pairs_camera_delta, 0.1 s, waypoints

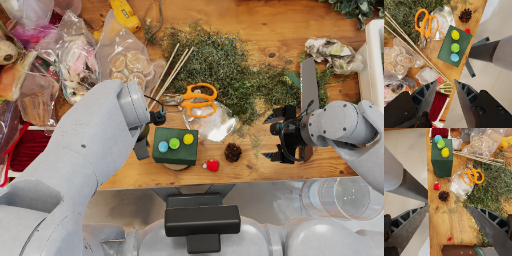R 189 26 896, -50 13 86, 9 -98 20, 77. L -132 21 847, 0 20 98, 33 92 -19, 35. Camera 1074, 0 -20 -98

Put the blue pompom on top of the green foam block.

R: position x=+0 y=-1 z=+0 rotation rx=+0.3 ry=+0.5 rz=+0.0 grip=-1 | L: position x=-8 y=-4 z=-9 rotation rx=+0.3 ry=+0.0 rz=-0.3 grip=+1
